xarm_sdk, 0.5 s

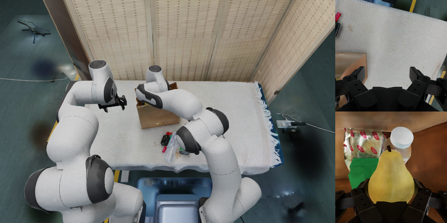R 616 162 152, -1 15 -99, -23 96 15, 71. L 443 326 330, -1 0 -100, -22 98 1, 79. Camera -131 27 1205, 55 1 -84, 4 -100 1
right.set_servo_cartesian([615.7, 162.3, 152.0, 171.3, 1.7, -166.6])
right.set_gripper_position(706)
left.set_servo_cartesian([442.5, 326.0, 330.0, 179.7, -0.5, -167.4])
left.set_gripper_position(792)

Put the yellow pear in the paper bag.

right.set_servo_cartesian([615.1, 163.4, 137.5, 171.1, 1.7, -166.6])
right.set_gripper_position(850)
left.set_servo_cartesian([442.6, 326.2, 330.1, 179.6, -0.5, -167.4])
